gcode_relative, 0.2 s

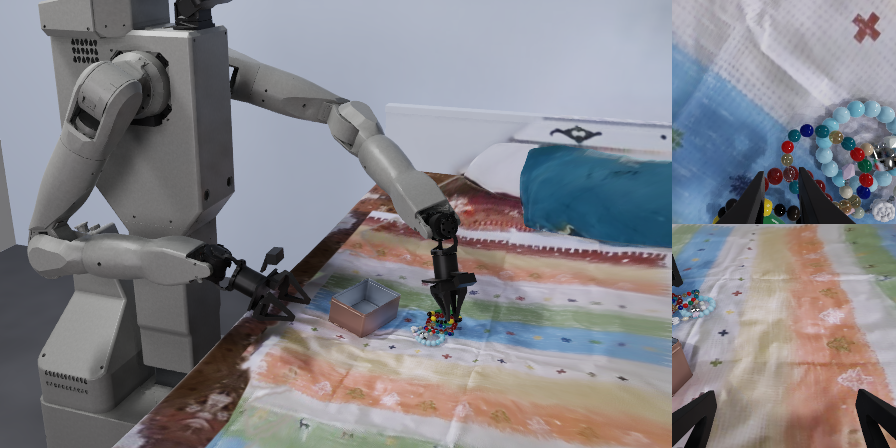R 451 -242 129, 93 2 -36, 2 -100 -1, 89. L 742 -11 52, 23 -26 -94, -77 -64 -1, 20. Camera 1062 -1649 880, -33 88 -34, 94 35 0

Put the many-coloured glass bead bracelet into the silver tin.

T2 G91 G1 X1.3 Y-3.5 Z-7.9 A-0.1 B0.1 C-0.1 S21.8
